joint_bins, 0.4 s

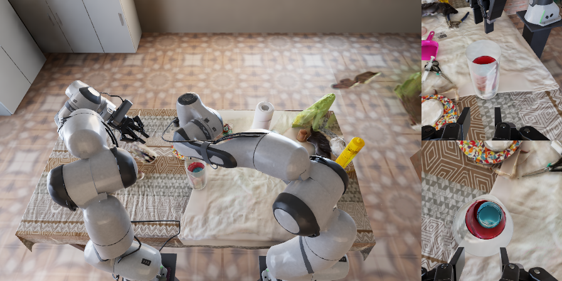R joints 2 8 42 -109 -5 114 28, 430 92 295, -1 -1 -100, 29 -96 1, 43. L joints -13 13 39 -104 -40 78 139, 492 322 325, -23 -70 -67, -95 31 0, 31. Camera -153 -9 1253, 57 3 -82, 3 -100 -2

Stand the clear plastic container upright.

done
